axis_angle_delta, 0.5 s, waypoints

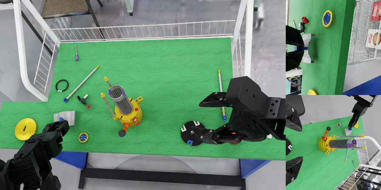R 377 -204 224, 22 73 -65, 96 -28 0, 57. L 392 235 60, 69 15 -71, -20 98 0, 7. Camera 160 -200 874, 38 19 -91, 10 -98 -16

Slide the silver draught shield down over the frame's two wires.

right position: 0.0 0.0 0.0; rotation: -0.05 -0.27 0.96 0.1; gripper: 5.7
left position: 0.3 -0.2 2.6; rotation: -0.55 -0.78 -0.31 0.4; gripper: 0.0
